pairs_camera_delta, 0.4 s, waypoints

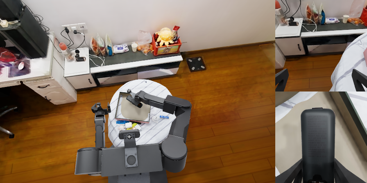R -26 86 1244, -29 32 90, 59 -68 43, 45. L -295 105 1212, -9 -67 74, 100 -7 5, 99. Camera 1238, -1 -43 -90

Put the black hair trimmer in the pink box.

R: position x=-1 y=+15 z=+44 rotation rx=-0.7 ry=+0.5 rz=+1.2 grip=-45 | L: position x=-2 y=-1 z=-1
